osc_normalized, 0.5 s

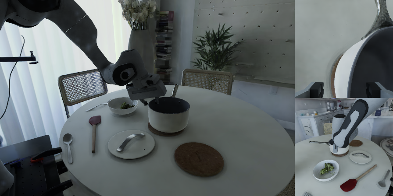R 670 84 111, 33 -15 -93, 48 -83 30, 53. Camera 189 -600 484, 51 77 -38, 83 -56 -1

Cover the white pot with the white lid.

[-0.319, -0.240, 0.129, 0.000, 0.000, 0.000, -0.41]
